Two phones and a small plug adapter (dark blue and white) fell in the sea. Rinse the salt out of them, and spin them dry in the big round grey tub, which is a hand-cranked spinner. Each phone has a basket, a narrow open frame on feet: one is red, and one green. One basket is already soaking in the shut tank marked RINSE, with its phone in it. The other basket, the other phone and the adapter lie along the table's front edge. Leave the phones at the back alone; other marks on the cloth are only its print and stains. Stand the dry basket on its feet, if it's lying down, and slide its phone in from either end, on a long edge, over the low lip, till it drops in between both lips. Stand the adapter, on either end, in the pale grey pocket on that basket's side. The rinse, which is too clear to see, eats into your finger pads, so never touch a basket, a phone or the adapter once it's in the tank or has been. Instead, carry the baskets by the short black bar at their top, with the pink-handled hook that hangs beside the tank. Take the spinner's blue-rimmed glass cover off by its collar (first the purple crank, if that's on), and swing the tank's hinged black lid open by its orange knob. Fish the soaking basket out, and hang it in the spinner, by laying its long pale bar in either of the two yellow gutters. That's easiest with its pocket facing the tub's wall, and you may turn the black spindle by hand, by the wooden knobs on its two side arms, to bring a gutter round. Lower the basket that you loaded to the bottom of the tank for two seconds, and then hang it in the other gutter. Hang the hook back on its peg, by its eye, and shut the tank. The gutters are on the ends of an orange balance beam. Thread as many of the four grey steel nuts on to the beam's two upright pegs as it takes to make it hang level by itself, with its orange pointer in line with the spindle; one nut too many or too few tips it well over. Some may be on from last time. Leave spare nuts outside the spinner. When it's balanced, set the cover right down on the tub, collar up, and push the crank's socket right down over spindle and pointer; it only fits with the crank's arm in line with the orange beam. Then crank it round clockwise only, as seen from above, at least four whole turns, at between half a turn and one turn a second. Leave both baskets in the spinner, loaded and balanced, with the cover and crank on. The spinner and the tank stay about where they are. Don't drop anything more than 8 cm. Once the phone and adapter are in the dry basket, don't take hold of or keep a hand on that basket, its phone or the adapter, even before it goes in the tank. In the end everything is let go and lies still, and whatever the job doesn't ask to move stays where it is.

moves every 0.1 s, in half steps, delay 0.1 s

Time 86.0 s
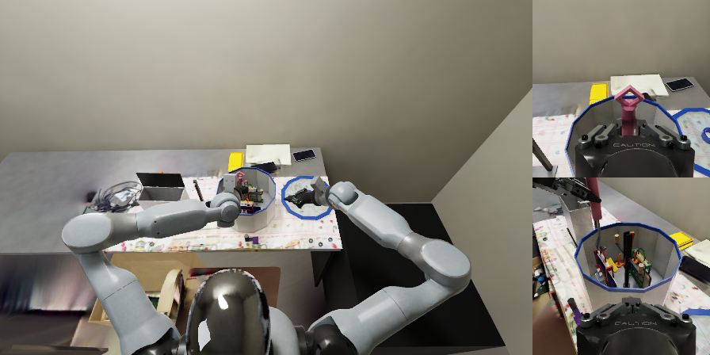C550 R518729408434564540552500586000e613659303 L473711419507558581600500491020e388643323

L502516523
L500512522
L500516518
L499524512
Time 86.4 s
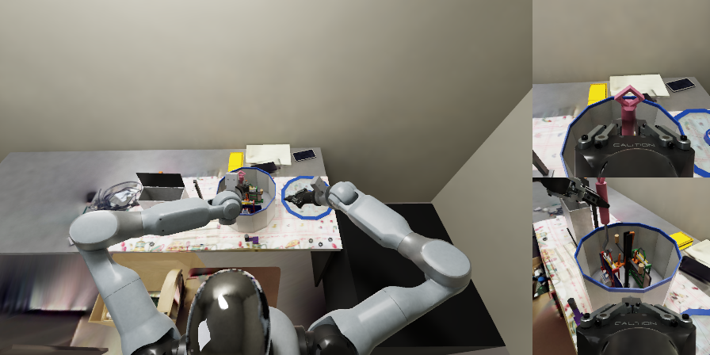C550 R518729408434564540552500586000e613659303 L473714423507558581600500491020e390645325

L500524509
L499528503
L502530499
L501530497
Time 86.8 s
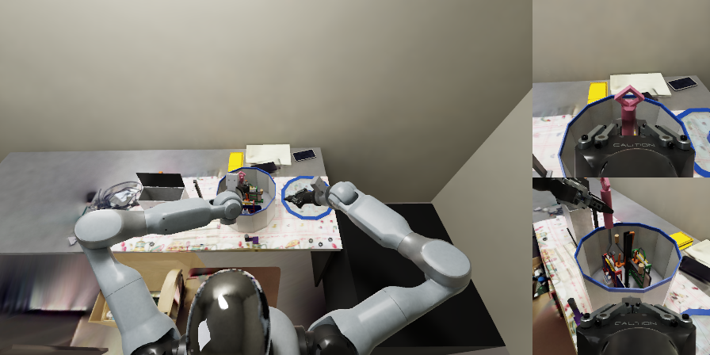C550 R518729408434564540552500586000e613659303 L473717425507558581600500492020e390646327

L500534496
L500524496
L501516493
L502510495
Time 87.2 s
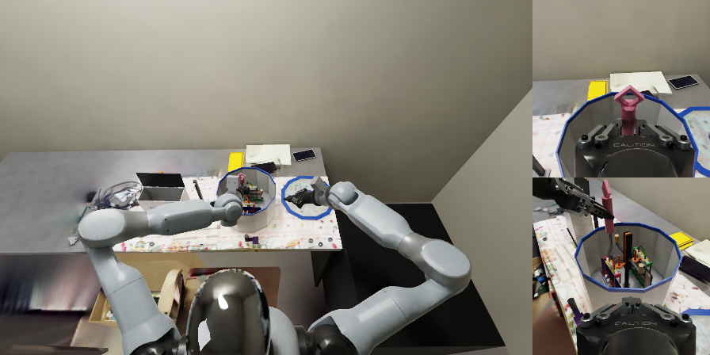C550 R518729408434564540552500586000e613659303 L473720425507558581600500492020e391648328

L502510495
L502510495
L502510495
L502510495
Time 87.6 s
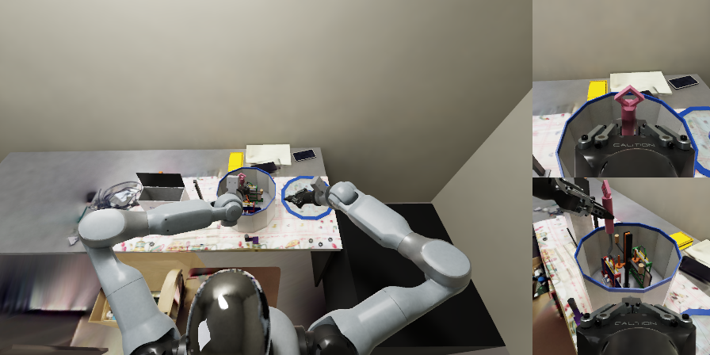C550 R518729408434564540552500586000e613659303 L473720425507558581600500492020e391648328

L500510496
L500508496
L499504498
hold
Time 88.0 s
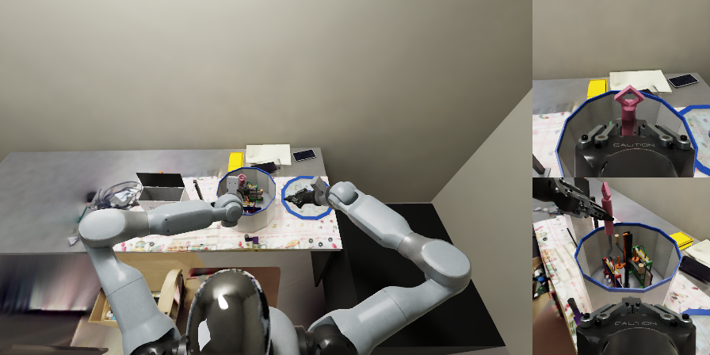C550 R518729408434564540552500586000e613659303 L473721425507559581600500491020e391648328

hold
hold
hold
hold
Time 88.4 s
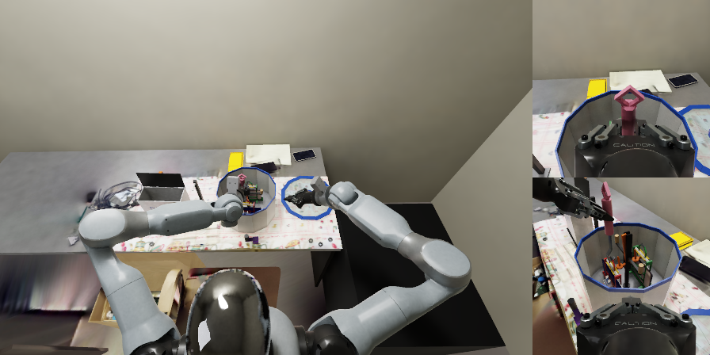C550 R518729408434564540552500586000e613659303 L473721425507559581600500491020e391648328

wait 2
L499508489
L498516481
L497514470
L496508464
L499476474
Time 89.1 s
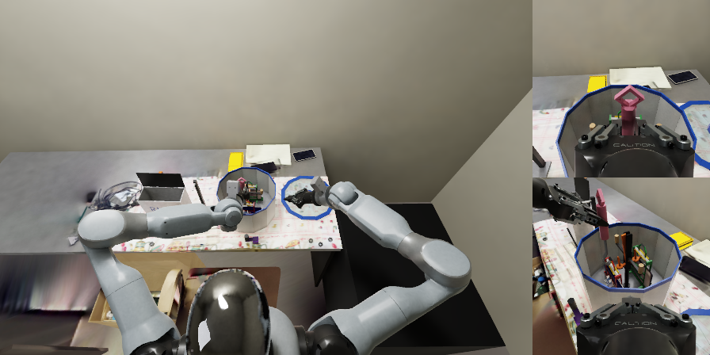C550 R518729408434564540552500586000e613659303 L473724420507559580600500491020e390648327

L498448486
L497412495
L493398494
L460414481
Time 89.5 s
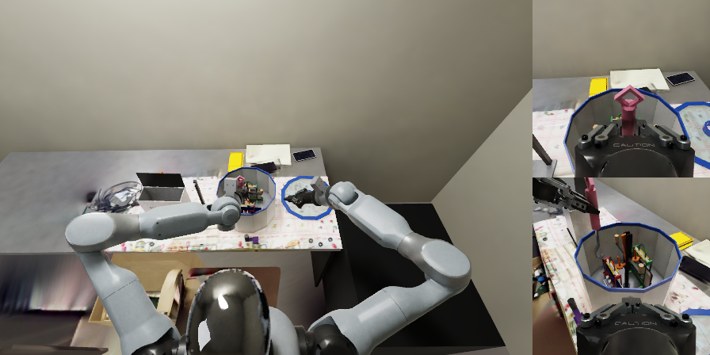C550 R518729408434564540552500586000e613659303 L472715417507560580600500491020e388644324

L426440469
L395470452499496498490
L384478447
L377516461
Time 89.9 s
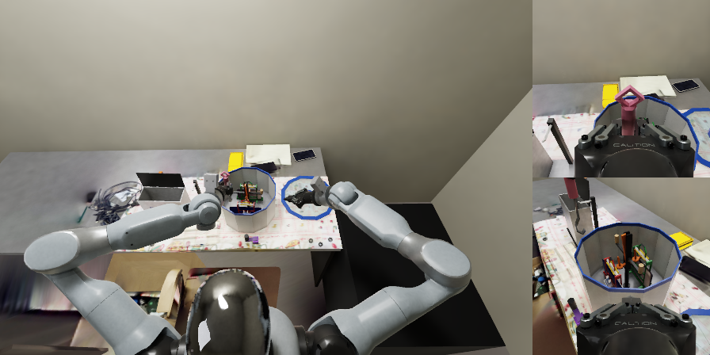C550 R518729408434564540552500586000e613659303 L456701410506559581600500493020e373643308

L381548479500498500490
L399588501
L417608522
L423620530
